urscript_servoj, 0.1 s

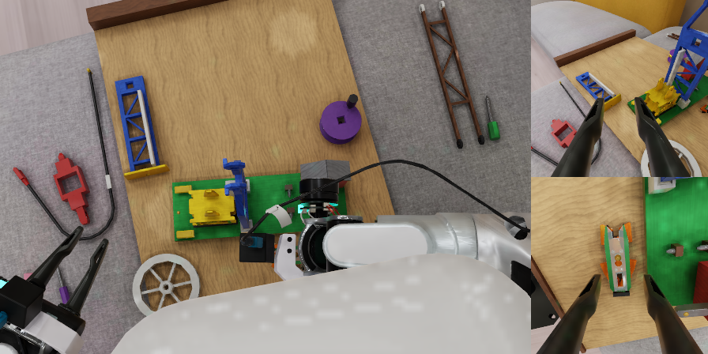R joints -53 -31 81 -12 46 1 74, 203 -44 65, 6 12 -99, 98 -22 4, 35. L joints 14 58 -9 -18 -42 -16 -3, 252 195 162, 76 -58 -29, -61 -80 0, 25. Camera 163 17 781, 19 -4 -98, -20 -98 0
servoj([-0.9195, -0.5358, 1.4054, -0.2124, 0.8006, 0.0140, 1.2932]) # right
rq_move(19) # right
servoj([0.2396, 1.0038, -0.1592, -0.3169, -0.7316, -0.2722, -0.0514]) # left
rq_move(84) # left

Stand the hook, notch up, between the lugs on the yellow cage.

servoj([-0.9839, -0.5090, 1.4794, -0.1787, 0.8454, -0.0071, 1.2769]) # right
rq_move(13) # right
rq_move(85) # left
